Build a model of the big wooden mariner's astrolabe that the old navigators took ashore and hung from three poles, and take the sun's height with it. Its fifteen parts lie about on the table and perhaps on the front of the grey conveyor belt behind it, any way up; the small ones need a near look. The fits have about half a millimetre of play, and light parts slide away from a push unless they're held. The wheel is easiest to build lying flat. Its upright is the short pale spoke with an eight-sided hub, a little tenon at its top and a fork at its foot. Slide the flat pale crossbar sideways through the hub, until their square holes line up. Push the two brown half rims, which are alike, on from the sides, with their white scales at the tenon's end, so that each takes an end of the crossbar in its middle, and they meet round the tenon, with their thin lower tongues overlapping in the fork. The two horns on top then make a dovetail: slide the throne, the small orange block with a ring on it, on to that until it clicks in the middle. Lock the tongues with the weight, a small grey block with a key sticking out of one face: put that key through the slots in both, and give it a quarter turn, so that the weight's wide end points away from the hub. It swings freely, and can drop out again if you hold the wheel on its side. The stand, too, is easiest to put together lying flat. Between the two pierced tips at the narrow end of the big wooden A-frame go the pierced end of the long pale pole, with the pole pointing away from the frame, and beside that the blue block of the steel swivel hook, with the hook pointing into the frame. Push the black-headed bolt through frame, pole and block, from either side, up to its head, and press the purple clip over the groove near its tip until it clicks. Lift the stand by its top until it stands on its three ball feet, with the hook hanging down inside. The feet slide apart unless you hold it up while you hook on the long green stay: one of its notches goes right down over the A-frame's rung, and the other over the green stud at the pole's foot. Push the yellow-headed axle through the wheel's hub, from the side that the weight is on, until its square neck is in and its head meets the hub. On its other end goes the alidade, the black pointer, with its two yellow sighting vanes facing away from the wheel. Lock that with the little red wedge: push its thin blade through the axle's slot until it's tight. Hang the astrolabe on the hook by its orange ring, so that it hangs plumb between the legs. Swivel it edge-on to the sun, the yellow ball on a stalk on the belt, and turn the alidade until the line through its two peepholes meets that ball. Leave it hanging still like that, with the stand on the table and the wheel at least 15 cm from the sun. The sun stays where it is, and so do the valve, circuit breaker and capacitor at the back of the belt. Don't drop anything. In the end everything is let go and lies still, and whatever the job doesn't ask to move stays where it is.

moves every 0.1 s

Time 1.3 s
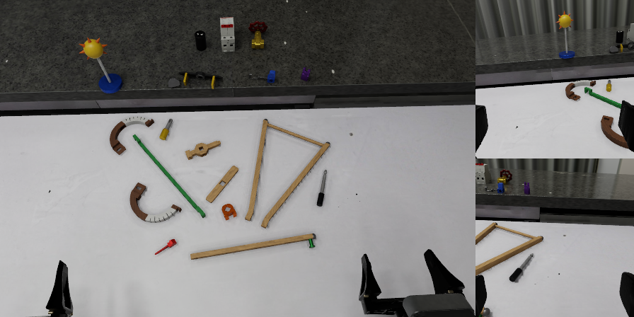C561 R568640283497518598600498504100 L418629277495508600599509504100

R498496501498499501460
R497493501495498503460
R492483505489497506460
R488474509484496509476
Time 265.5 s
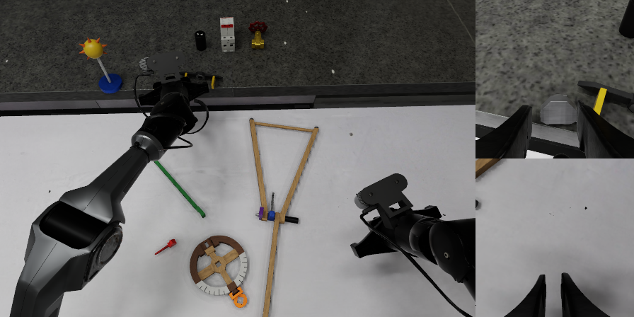C561 R565648299495591541592488537008 L460650388480553582597500524034

L501508506
L501508505
L500506503
L500505501
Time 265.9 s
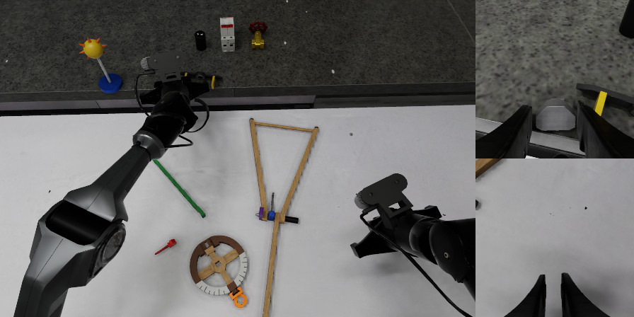C561 R565648299495591541592488537008 L461651390480553582597500523034

L500504500
L500504500
L500504500
L500504500
L500503500499500499466
L500502500499500499466
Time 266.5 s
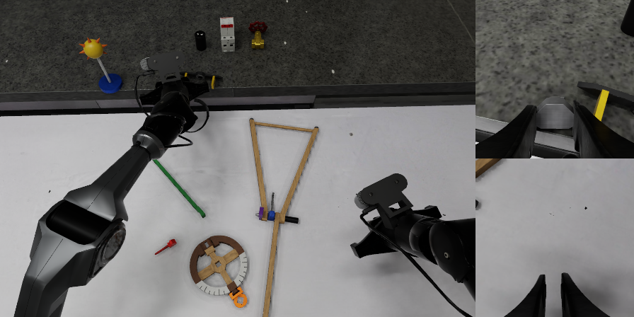C561 R565648299495591541592488537008 L460652390481554582597499524027

L501501500500500500474
L500501500500500500474
L500502500500500500474
L500501500
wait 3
L500494499
L500486499
L503477493498501501490
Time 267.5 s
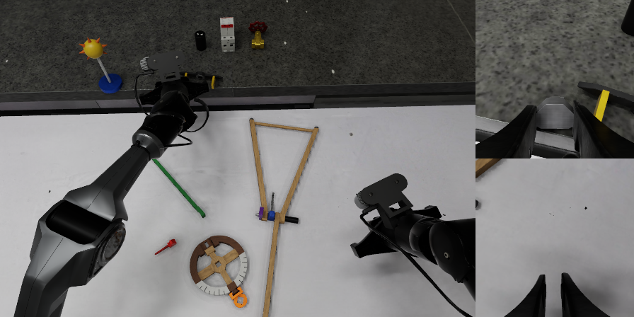C561 R565648299495591541592488537008 L460651389480555581597500524027

L505467487497502502490
L511467476493506504490
L517469466491509506490
L519478467491510505490
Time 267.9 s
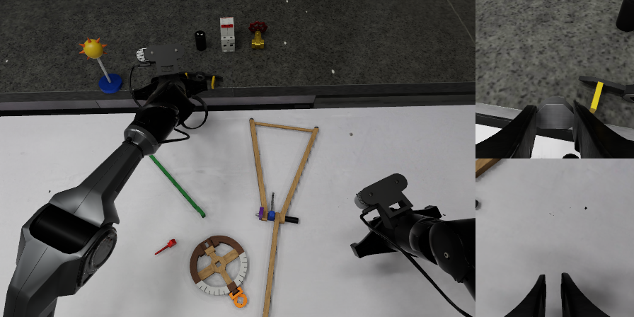C561 R565648299495591541592488537008 L461644383481561577598506520027

L521488464490511506490
L520493461488512506490
L516495466490511505490
L516496464489512505490
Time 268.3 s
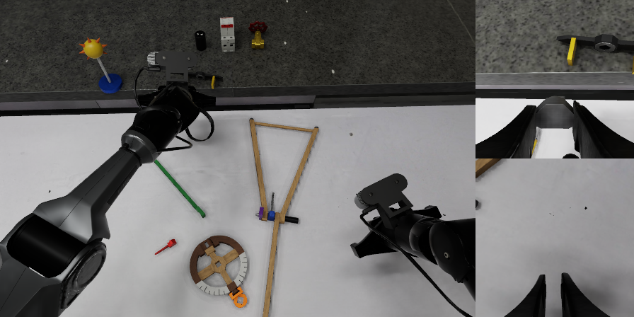C561 R565648299495591541592488537008 L467642371485569570599515507027

L517498461489513505490
L515500466490511505490
L515502464489512505490
L516505460488513505490
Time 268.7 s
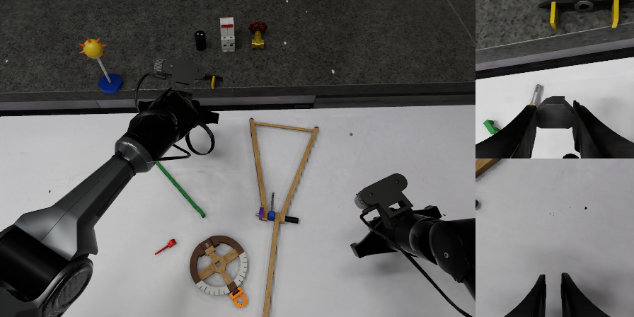C561 R565648299495591541592488537008 L469641361488577563598521493027

L514506465489512504490
L514508463489513503490
L515510460488514504490
L513510465489512503490
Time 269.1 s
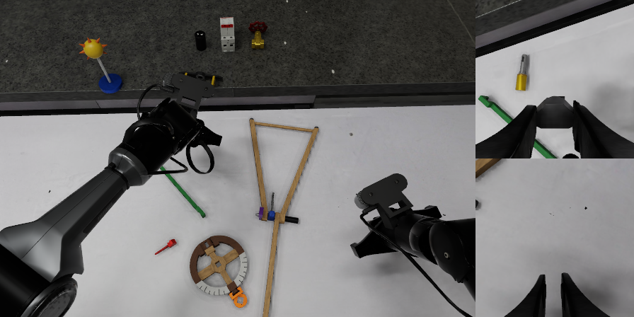C561 R565648299495591541592488537008 L472643349492583555594524478027

L513512463488512503490
L513515459487514503490
L511515464488512502490
L512516462487513502490
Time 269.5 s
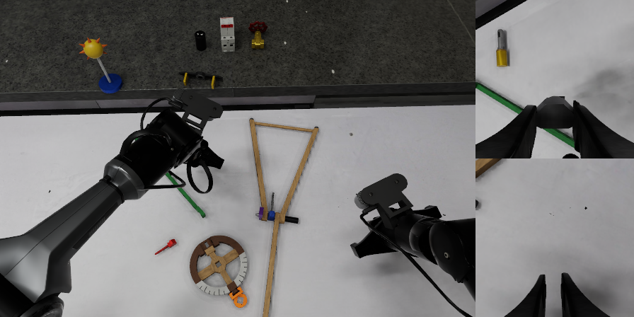C561 R565648299495591541592488537008 L475645339495588546590524463027

L512518459486514503490
L511517463488512502490
L512519460487513502490
L511521457486514502490
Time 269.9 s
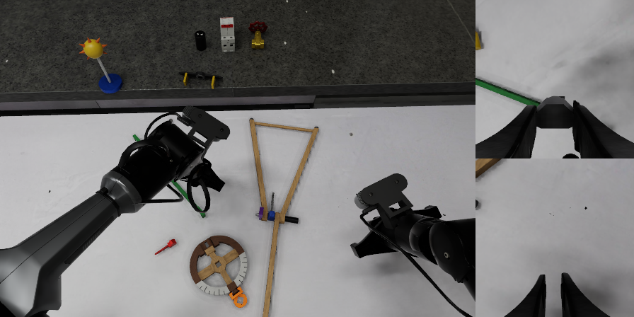C561 R565648299495591541592488537008 L477648328498593537583523448027

L510519462487512502490
L509521459486512502490
L509522455484513501490
L508521460486512501490
